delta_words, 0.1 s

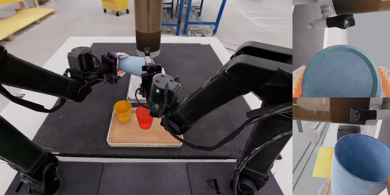R 3 307 469, -17 -10 98, 4 99 10, 90. L -86 318 530, 66 11 74, 16 -99 1, 64. Camera 545, 0 69 72, 100 0 0

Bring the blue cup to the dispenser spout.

R left 19 up 3 near 3 tipaway 1 ccw 2 tipleft 3 open 1 L right 15 up 20 tipaway 2 ccw 1 tipright 6 close 10
